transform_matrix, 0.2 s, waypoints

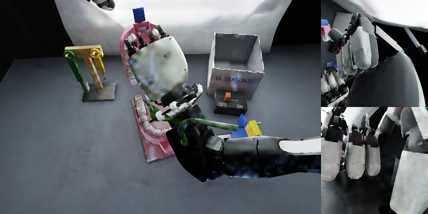R 515 92 178, 55 68 -48, -51 -19 -84, 10, tips 39 90 67, 40 55 73, 25 72 4, 39 72 -9, 54 69 -26. L 617 123 280, 2 -8 -100, 34 -94 8, 42, tips 30 -103 70, 31 -37 72, 17 -69 6, 32 -69 -7, 46 -70 -20. Camera 180 42 485, 59 3 -81, -1 -100 -5
right matrix: 0.667 -0.506 0.548 0.515 -0.705 -0.190 0.683 0.092 -0.242 -0.842 -0.483 0.178; gripper: 0.010; thumb: 0.039 0.090 0.067; index: 0.040 0.055 0.073; middle: 0.025 0.072 0.004; ring: 0.039 0.072 -0.009; little: 0.054 0.069 -0.026
left matrix: 0.939 0.344 0.019 0.617 0.344 -0.935 -0.080 0.123 -0.009 0.082 -0.997 0.280; gripper: 0.042; thumb: 0.030 -0.103 0.070; index: 0.031 -0.037 0.072; middle: 0.017 -0.069 0.006; ring: 0.032 -0.069 -0.007; little: 0.046 -0.070 -0.020

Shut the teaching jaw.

right matrix: 0.683 -0.418 0.599 0.527 -0.700 -0.140 0.701 0.093 -0.209 -0.898 -0.388 0.193; gripper: 0.000
left matrix: 0.960 0.278 0.001 0.639 0.278 -0.960 -0.009 0.105 -0.002 0.009 -1.000 0.262; gripper: 0.041; thumb: 0.029 -0.104 0.071; index: 0.031 -0.036 0.072
